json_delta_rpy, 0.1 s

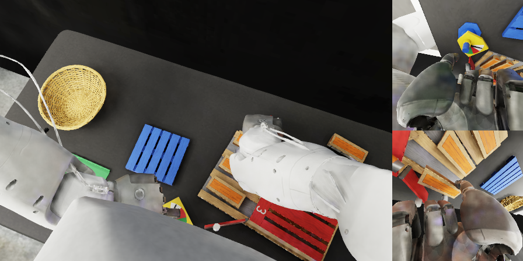R 489 -41 72, -3 1 -100, -98 20 3, 35, tips -45 -75 195, -44 -121 195, -21 -78 98, -2 -81 93, 17 -87 81. L 237 87 113, -11 -20 -97, 76 -65 5, 31, tips -46 79 195, -43 118 194, -19 78 100, 0 81 94, 19 84 83. Camera 197 -11 842, 34 12 -93, 34 -94 0

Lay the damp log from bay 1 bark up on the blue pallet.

{"right": {"grip": 0.19}, "left": {"grip": 0.38}}
